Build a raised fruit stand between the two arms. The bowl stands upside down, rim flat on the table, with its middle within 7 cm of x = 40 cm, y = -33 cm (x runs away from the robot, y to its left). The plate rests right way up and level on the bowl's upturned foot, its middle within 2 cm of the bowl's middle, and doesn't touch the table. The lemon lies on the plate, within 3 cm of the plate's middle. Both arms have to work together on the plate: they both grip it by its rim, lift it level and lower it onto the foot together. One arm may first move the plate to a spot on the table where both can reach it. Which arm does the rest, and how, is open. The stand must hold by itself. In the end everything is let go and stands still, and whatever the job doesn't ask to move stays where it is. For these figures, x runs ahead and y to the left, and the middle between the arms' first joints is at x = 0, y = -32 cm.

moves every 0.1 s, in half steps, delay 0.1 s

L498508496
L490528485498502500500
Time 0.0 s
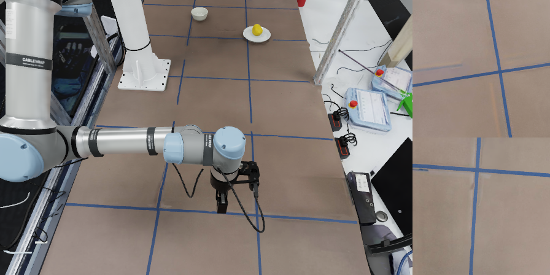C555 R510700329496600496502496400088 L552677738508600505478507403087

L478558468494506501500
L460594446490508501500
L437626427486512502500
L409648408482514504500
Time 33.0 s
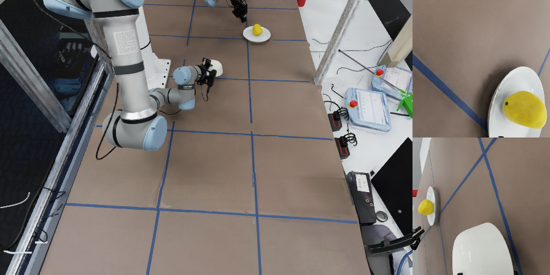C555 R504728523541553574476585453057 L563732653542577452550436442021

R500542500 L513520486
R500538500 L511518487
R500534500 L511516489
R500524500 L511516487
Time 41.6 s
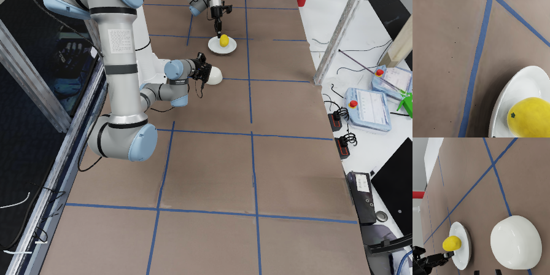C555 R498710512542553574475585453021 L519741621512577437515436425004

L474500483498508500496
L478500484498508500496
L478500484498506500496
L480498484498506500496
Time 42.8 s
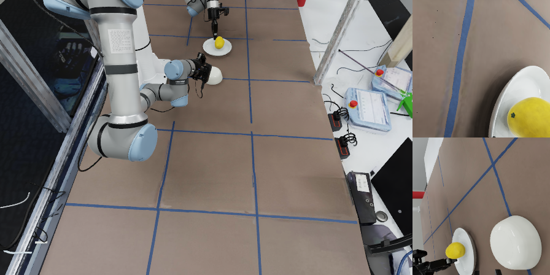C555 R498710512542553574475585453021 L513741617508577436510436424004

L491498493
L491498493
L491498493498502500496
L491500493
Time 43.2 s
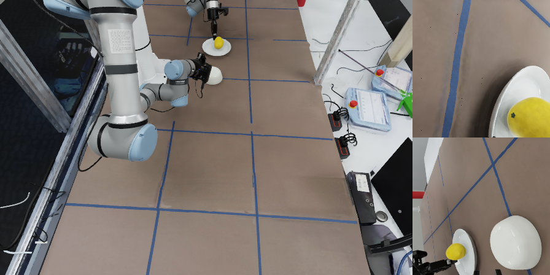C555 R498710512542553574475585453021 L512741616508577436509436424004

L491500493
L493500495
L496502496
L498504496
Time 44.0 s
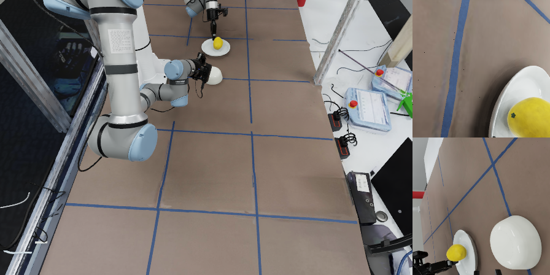C555 R498710512542553574475585453021 L511742616507576436509435424004

L498500496500502500517
L500500496500500500507
hold
hold
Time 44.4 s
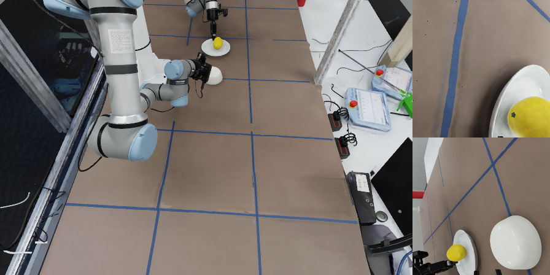C555 R498710512542553574475585453021 L511742615507576436508436424021

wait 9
R501506508498496500500
R508524533492488499500
R518548572484478500500
R533572613474464499500
R548584654466452500500
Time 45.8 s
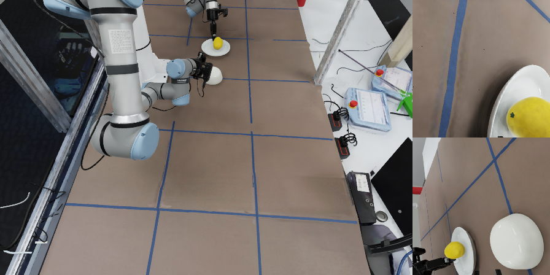C555 R499712516539555574477583450021 L511742615507576436508435424021

R561580684462442502500
R573562701462436504500
R580532706465434508500
R581500698469436510500
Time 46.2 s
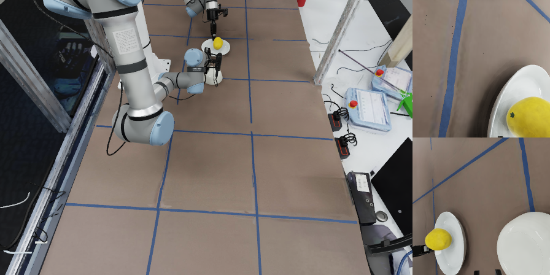C555 R505722537522566572490575434021 L511742615507576436508435424021

R575470679473442513500
R565452650479450512500
R549452611485462510500
R532462571491476507500
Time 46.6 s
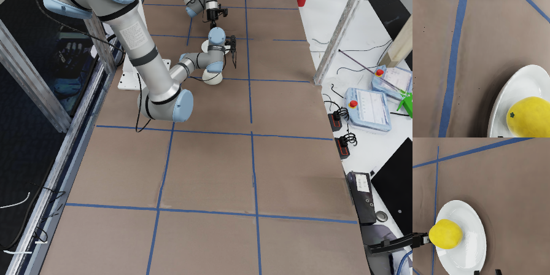C555 R513721559501575566505566425021 L511742615507576436508435424021

R521476540494486505500
R512488519498494502500
R507496509
R506498503
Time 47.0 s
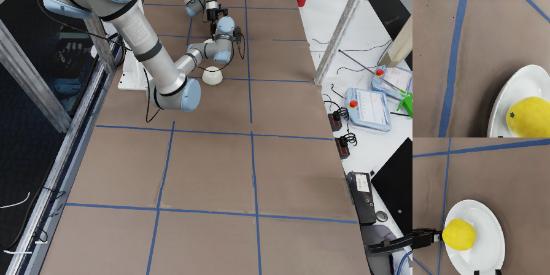C555 R516717565494577564509564424021 L511742615507576436508435424021

R504500502
R504500500
hold
hold
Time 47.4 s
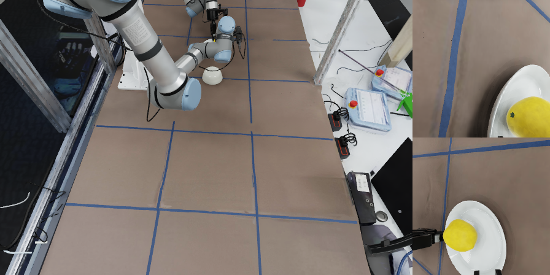C555 R517717566494577564509564424021 L511742615507576436508435424021

hold
R500512500
R500524502
R498536504
R497542506
R495548509
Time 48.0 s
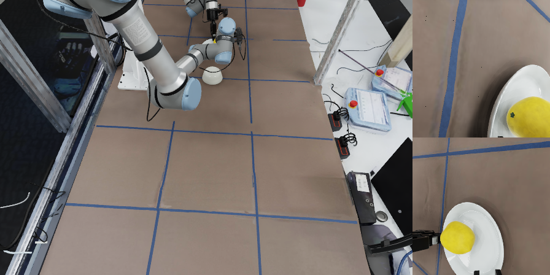C555 R517719566494577564509564424021 L511742615507576436508435424021

R495546509
R495546509
R495548509
R495548509
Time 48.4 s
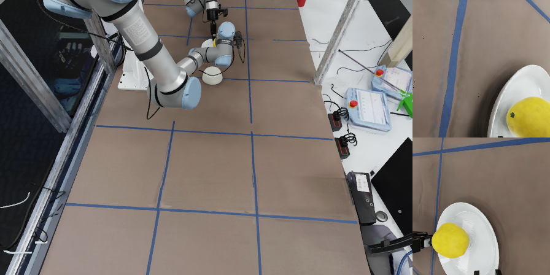C555 R517725566494577564509564424021 L511742615507576436508435424021

R495550509
R495550509
R495548509
R495542513
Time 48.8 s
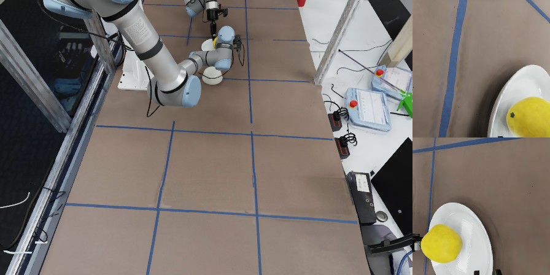C555 R517730567494577564509564424021 L511742615507576436508435424021

R494536517
R494532519
R494528521
R494526521
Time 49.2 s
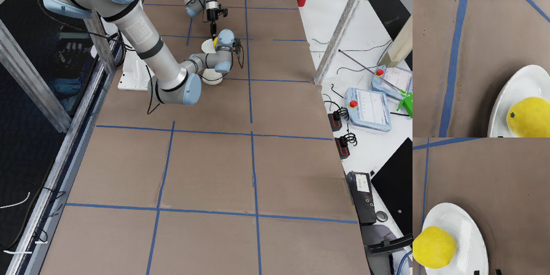C555 R517735569494577564509564424021 L511742615507576436508435424021

R494522519
R494520519
R492518517
R494516515
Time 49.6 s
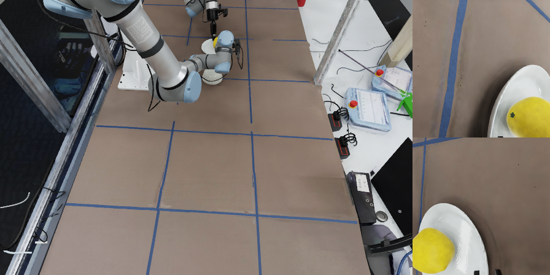C555 R517738571494577564509564424021 L511742615507576436508435424021

R494514515
R493514513
R493512513
R493512511
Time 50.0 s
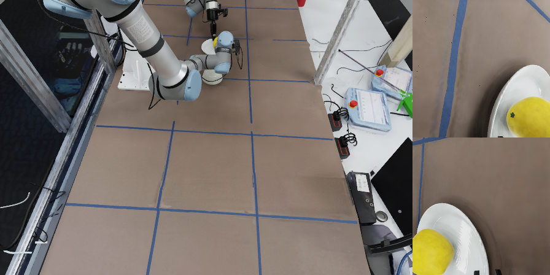C555 R517739572494577564509564424021 L511742615507576436508435424021

R493510511
R495510509
R495508509
R495508509
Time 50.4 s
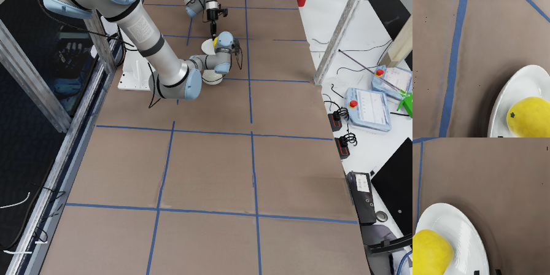C555 R517740573494577564509564424021 L511742615507576436508435424021

R495508509
R495508509
R493508507
R493508507
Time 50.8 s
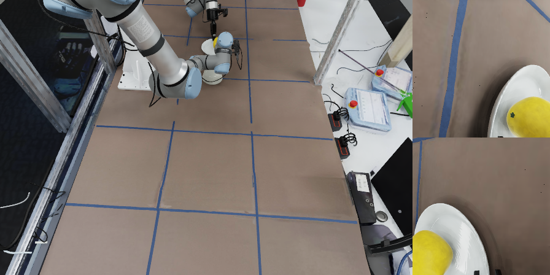C555 R517741574494577564509564424021 L511742615507576436508435424021

R493508507
R495508507
R495508509
R495506507
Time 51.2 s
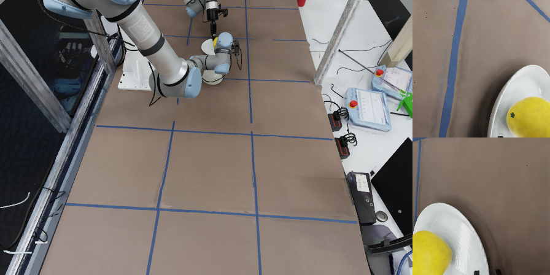C555 R517742574494577564509564424021 L511742615507576436508435424021

R495504507
R494502505
R494502505
R494502503
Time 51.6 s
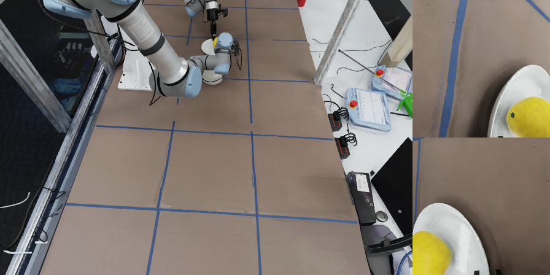C555 R517743575494577564509564424021 L511742615507576436508436424021

R494502503
R496502502
R496500502
hold
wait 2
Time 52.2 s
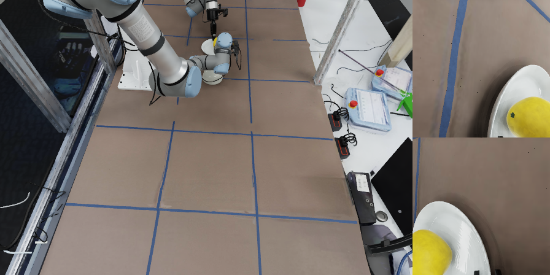C555 R516743575494577564509564424021 L511742615507576436508436424021

hold
R502500500500500500479 L500500500500500500479
R502500500500500500479 L500500500500500500479
R502500500500500500479 L500500500500500500479
hold
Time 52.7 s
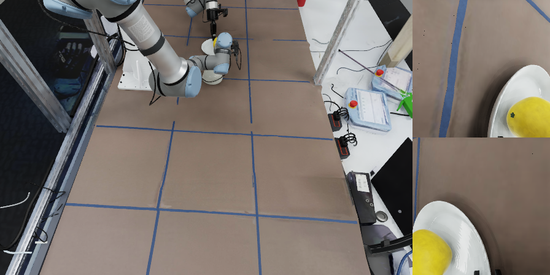C555 R516743575494577564509564424015 L511742615507576436508436424014

R502500498500500500492 L500500500500500500492
R500498500500500500495 L500498498500500500495
R500498500500500500495 L500498500500500500495
R500498500500500500495 L500498500500500500495
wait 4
R499488494 L499490494
R499478488 L499480488
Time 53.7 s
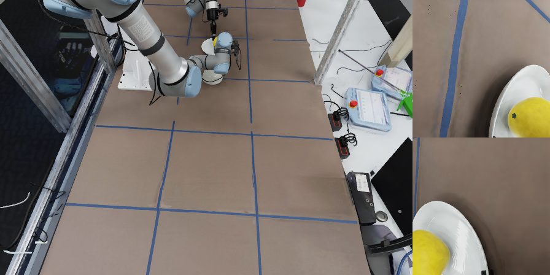C555 R516743575494577564509564424005 L511742615507577436509436424004

R498470482 L498470482
R498462480 L498464480
R497460478 L497460478
R498460480 L497462478
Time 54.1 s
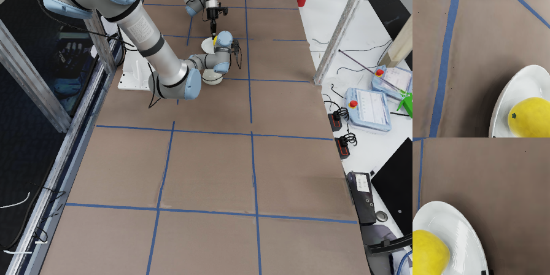C555 R516740573494577564509564424005 L511739614507577436509436424004

R497464474 L497464474
R497466470 L497466470
R498468466 L496468466
R498468464 L496470464
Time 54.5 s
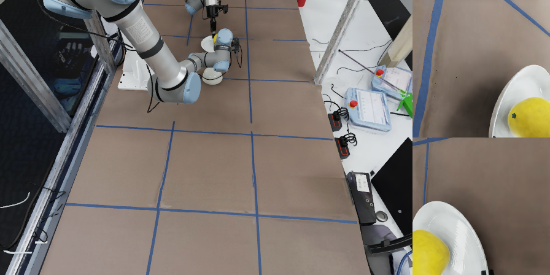C555 R516735570494577564509564424005 L510734611507577436509436424004

R498470462 L496470462
R498470462 L495470460
R496472462 L496472462
R495478460 L495478458
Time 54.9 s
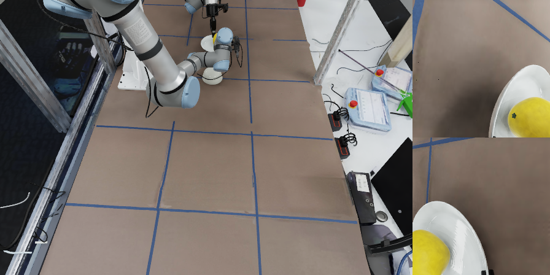C555 R515731566494577564509564424005 L510730606507577436509436424004

R497482456 L495482456
R497486454 L495486454
R497488452 L495488452
R496490450 L494490450
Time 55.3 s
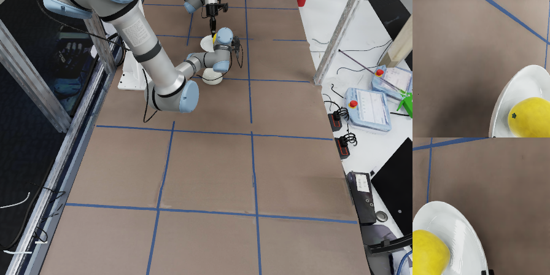C555 R515728561494577564509564424005 L510728602507577436509436424004

R496490450 L494490450
R496490450 L494490448
R497492458 L495494458
R497496458 L495496458
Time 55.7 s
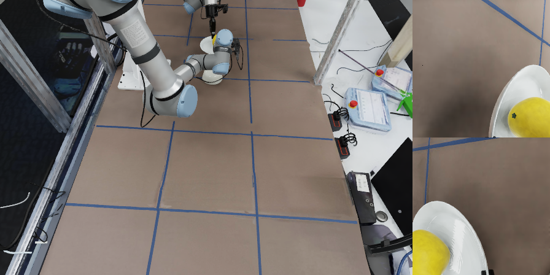C555 R514727555494577564509564424005 L509726595507577436509436424004

R497498458 L495498458
R497500454 L495500454
R497500452 L495502452
R496502450 L494502450
